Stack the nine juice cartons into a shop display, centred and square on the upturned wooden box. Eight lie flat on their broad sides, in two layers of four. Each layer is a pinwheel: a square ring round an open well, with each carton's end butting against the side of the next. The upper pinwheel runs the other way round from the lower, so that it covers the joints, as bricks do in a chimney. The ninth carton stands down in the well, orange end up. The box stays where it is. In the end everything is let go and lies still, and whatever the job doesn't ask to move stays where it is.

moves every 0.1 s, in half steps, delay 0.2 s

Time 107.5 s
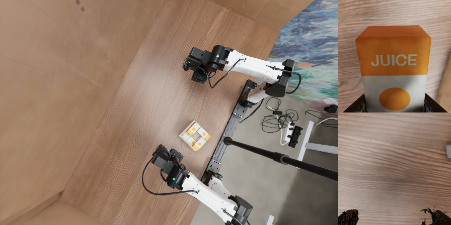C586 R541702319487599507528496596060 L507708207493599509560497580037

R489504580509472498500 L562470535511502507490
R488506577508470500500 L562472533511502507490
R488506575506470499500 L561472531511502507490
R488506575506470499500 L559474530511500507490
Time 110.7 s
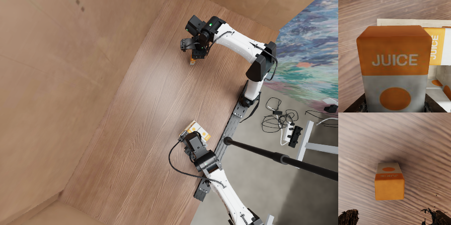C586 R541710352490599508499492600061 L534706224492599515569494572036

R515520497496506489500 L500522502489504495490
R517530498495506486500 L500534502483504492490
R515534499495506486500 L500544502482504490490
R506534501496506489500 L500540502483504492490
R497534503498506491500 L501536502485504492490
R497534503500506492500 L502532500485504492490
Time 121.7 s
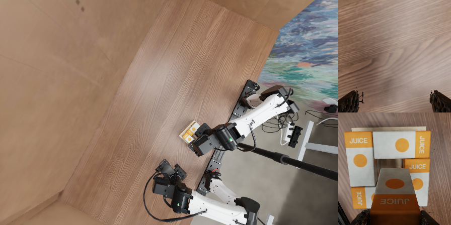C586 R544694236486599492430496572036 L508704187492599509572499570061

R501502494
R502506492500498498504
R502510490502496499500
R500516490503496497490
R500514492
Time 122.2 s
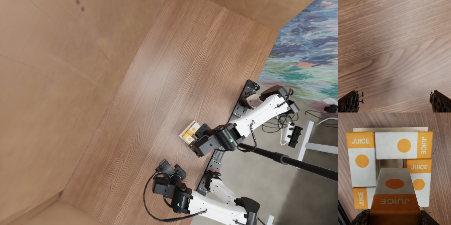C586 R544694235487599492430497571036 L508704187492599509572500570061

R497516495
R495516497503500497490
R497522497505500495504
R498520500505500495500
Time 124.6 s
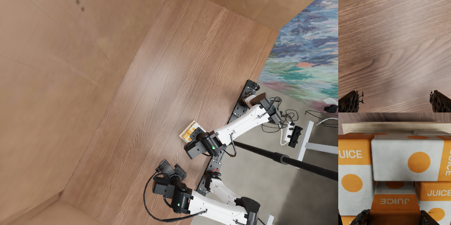C586 R543709233499600500429500570036 L508704187492599509572500570061

R494508501502500499504
R494502501
R494500501500500500490
R494500501
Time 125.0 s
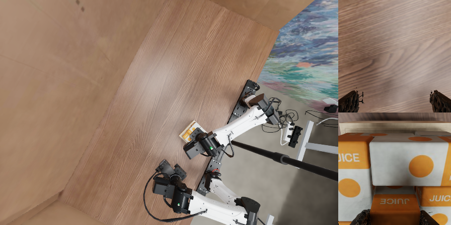C586 R543711233500600500429500570036 L508704187492599509572500570061

R494500501
R494500501
R494500499500500502504
R496500499
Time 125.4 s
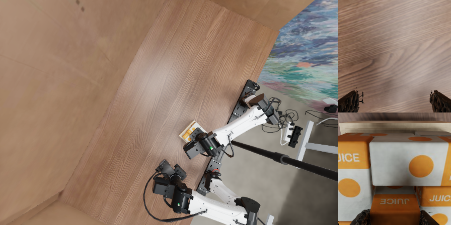C586 R543711233501600501429500570036 L508704187492599509572500570061

R496500499500500502490
hold
hold
hold
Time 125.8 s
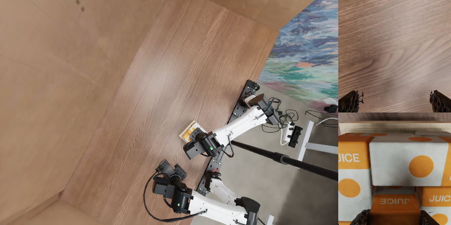C586 R543711233501600501429500570036 L508704187492599509572500570061

R498500500500500500527
R498500500500500500527
R500500500500500500515
hold
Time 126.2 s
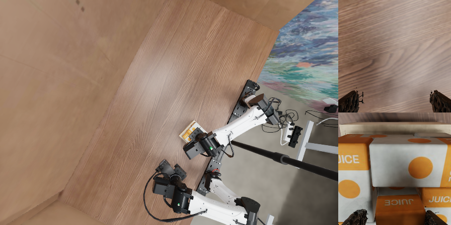C586 R543711232500600500429500570053 L508704187492599509572500570061

R500494500
R502494500
R500476500497500505500
R500458500493500511500
R502446500490500514500
R501438502490500516500
R503430503490500518500
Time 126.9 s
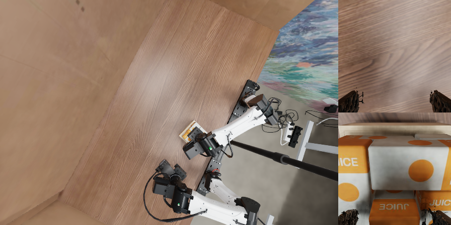C586 R542711232500600500429500570061 L508704187492599509572500570061

R505432505490500518500
R509436531491500510500
R515440559495502505500
R512458552
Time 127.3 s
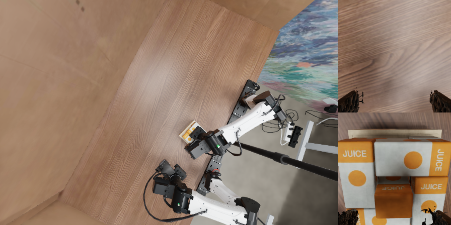C586 R542703232493600495429498570061 L508704187492599509572500570061

R516470555
R525482559
R532488573
R533488578
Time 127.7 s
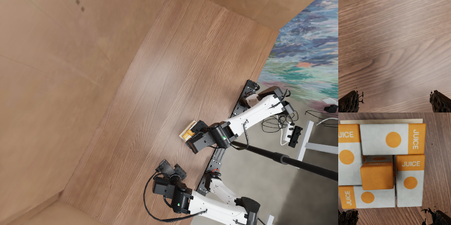C586 R543697240490599495430497572061 L508704187492599509572500570061

R536492576
R536494572499494496500
R529498550499494496500
R529500542499494496500
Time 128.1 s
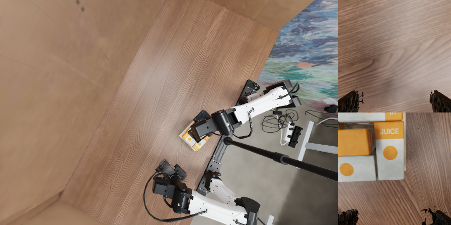C586 R545695252490599495431497573061 L508704187492599509572500570061

R530502540499494496500
R529500542
R527498535
R525504526
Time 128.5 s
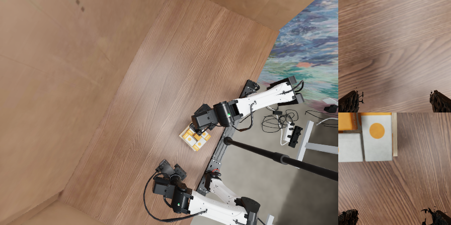C586 R547695259491599495431497572061 L508704187492599509572500570061

R524510522497496495500
R522512522497496493500
R520510521499498496500
R518510519
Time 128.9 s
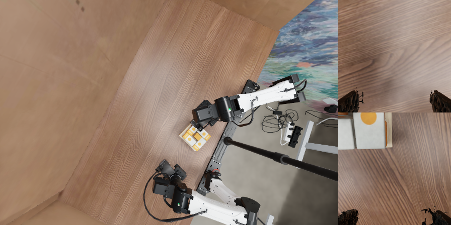C586 R548696263492600495430498571061 L508704187492599509572500570061

R518512519499498496500
R515508514
R515504508
R516502504
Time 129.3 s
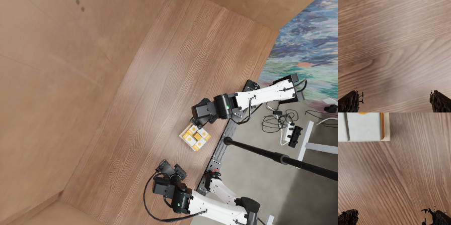C586 R549697266493600495430499571061 L508704187492599509572500570061

R516502504
R516502504
R516502504
R512500503
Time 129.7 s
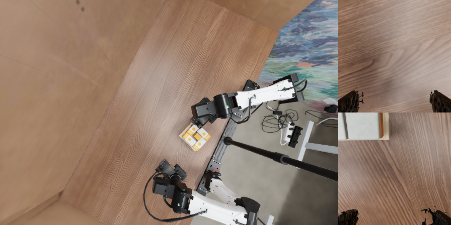C586 R549697266494600495429499571061 L508704187492599509572500570061

R508500502
R504500501
hold
hold
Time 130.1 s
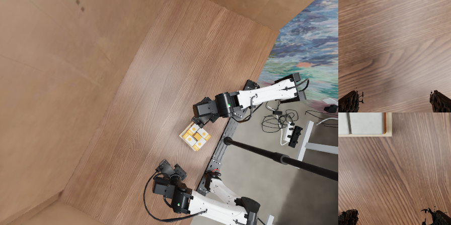C586 R550697267494600495429500571061 L508704187492599509572500570061

hold
hold
hold
hold
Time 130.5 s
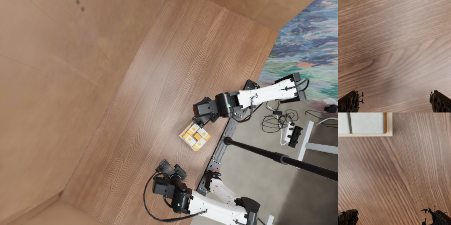C586 R551697267494600494429500571061 L508704187492599509572500570061

hold
hold
hold
hold
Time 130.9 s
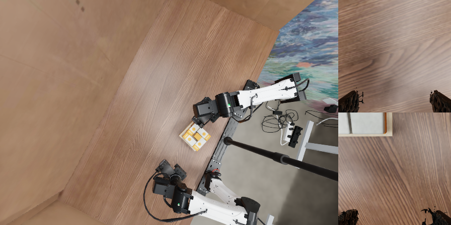C586 R551697267494600494429500571061 L508704187492599509572500570061

hold
hold
hold
hold
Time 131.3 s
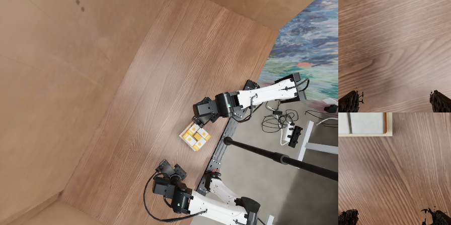C586 R551697267494600494429500571061 L508704187492599509572500570061

done
